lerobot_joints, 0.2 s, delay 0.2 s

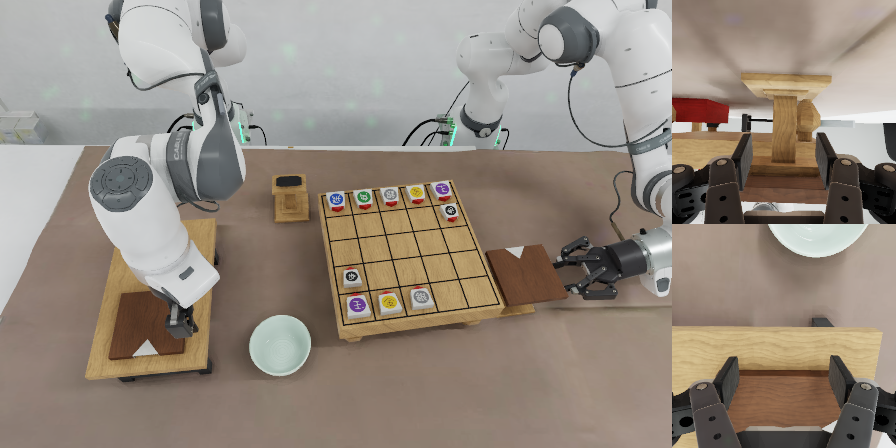R joints 10 36 -3 -65 2 102 -88, 725 -295 158, 0 0 -100, 99 11 0, 71. L joints 0 33 24 -103 -72 85 -43, 605 426 68, 13 -92 -37, 99 15 -3, 51. Camera 1052 -54 873, -59 1 -81, 0 100 2
{"right_j1.pos": 9.7, "right_j2.pos": 36.5, "right_j3.pos": -3.1, "right_j4.pos": -65.0, "right_j5.pos": 1.6, "right_j6.pos": 101.7, "right_j7.pos": -88.0, "right_grip.pos": 81, "left_j1.pos": 0.0, "left_j2.pos": 33.0, "left_j3.pos": 24.2, "left_j4.pos": -102.9, "left_j5.pos": -72.2, "left_j6.pos": 85.3, "left_j7.pos": -43.4, "left_grip.pos": 58}

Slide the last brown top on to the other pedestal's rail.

{"right_j1.pos": 9.8, "right_j2.pos": 36.1, "right_j3.pos": -3.0, "right_j4.pos": -68.9, "right_j5.pos": 1.7, "right_j6.pos": 105.6, "right_j7.pos": -87.9, "right_grip.pos": 80, "left_j1.pos": 0.0, "left_j2.pos": 33.0, "left_j3.pos": 24.2, "left_j4.pos": -102.9, "left_j5.pos": -72.2, "left_j6.pos": 85.3, "left_j7.pos": -43.4, "left_grip.pos": 59}
